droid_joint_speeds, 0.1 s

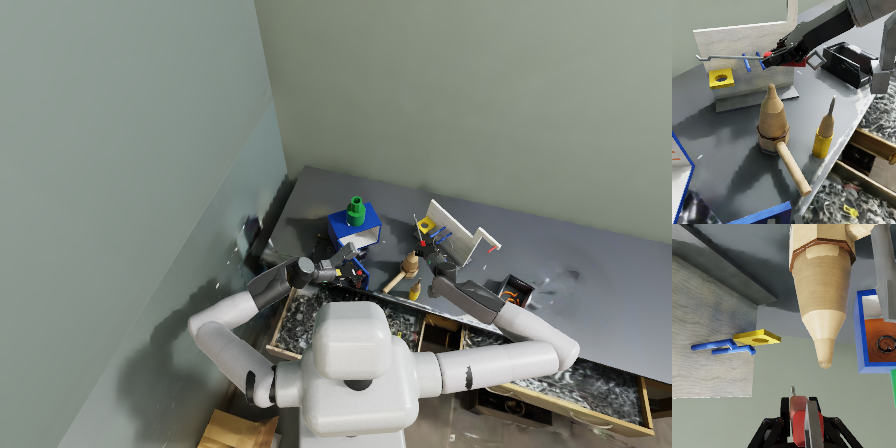R joints 45 83 -58 -126 -77 -21 44, 483 -296 213, 82 1 -58, -1 100 0, 18. L joints -59 45 75 -111 -60 36 -14, 400 -60 171, 22 -77 -60, -96 -28 0, 17. Camera -161 42 1340, 56 -2 -83, -6 -100 -2

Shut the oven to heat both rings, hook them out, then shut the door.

[0.00, 0.00, 0.00, 0.00, 0.00, 0.00, 0.00, 1.00, -0.03, 0.19, 0.02, -0.09, 0.09, -0.05, -0.19, 1.00]
